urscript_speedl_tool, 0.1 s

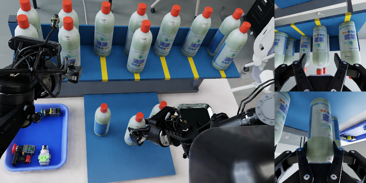R 138 811 409, -49 69 53, -73 0 -68, 58. L -117 525 428, 8 58 81, -99 0 10, 72. Camera 994, 14 82 56, 99 -17 0

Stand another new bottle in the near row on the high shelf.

speedl(in_tool([-0.109, -0.037, -0.092, -0.11, -0.03, -0.09]), a=5) # right
rq_move(126) # right
speedl(in_tool([0.068, -0.110, 0.084, 0.28, 0.00, 0.21]), a=5) # left
rq_move(43) # left
